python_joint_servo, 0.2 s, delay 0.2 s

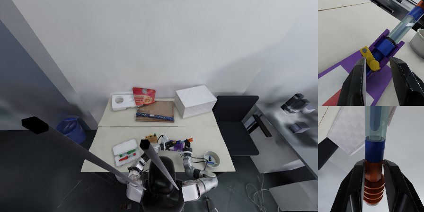R joints -36 -59 70 -17 -87 70 30, 341 -210 133, 99 -15 -2, 11 67 73, 17. L joints -56 17 -42 27 -57 20 -18, 348 -105 79, 38 -89 -24, -78 -45 45, 23. Camera -77 16 1019, 66 0 -75, 1 -100 0
right.servo_j([-0.620, -1.034, 1.218, -0.289, -1.517, 1.228, 0.530])
right.gripper.move(0.017)
left.servo_j([-0.973, 0.292, -0.725, 0.472, -0.997, 0.341, -0.319])
left.gripper.move(0.023)

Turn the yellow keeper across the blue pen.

right.gripper.move(0.000)
left.servo_j([-0.973, 0.285, -0.723, 0.460, -1.012, 0.349, -0.317])
left.gripper.move(0.022)
